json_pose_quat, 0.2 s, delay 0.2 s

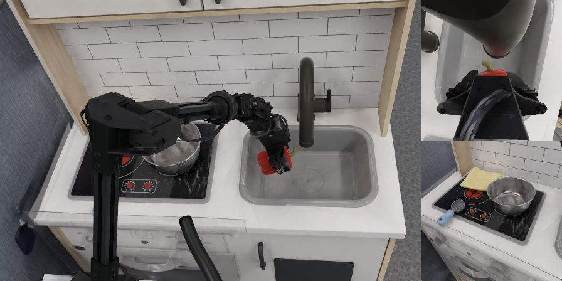R 330 -208 95, 9 -35 -93, -98 -19 -2, 45. Camera -195 -258 794, 61 20 -76, 15 -98 -15
{"arm": {"position": [0.330, -0.208, 0.095], "rotation": [0.107, 0.758, -0.627, 0.146], "gripper": 0.045}}

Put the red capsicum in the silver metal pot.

{"arm": {"position": [0.330, -0.197, 0.103], "rotation": [0.102, 0.770, -0.613, 0.141], "gripper": 0.030}}
